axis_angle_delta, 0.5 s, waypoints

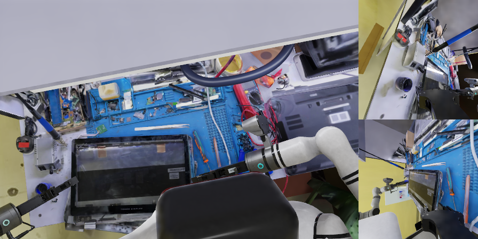R 105 -30 69, -10 86 -50, 6 -50 -87, 42. L 157 324 60, 31 -66 -68, 13 -68 72, 64. Camera 147 22 850, 15 -3 -99, -19 -98 0

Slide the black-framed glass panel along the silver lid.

right position: 0.0 0.0 0.0; rotation: 0.99 -0.14 -0.02 0.2; gripper: 4.3
left position: 0.0 -0.7 -0.2; rotation: 0.04 -0.40 -0.91 0.1
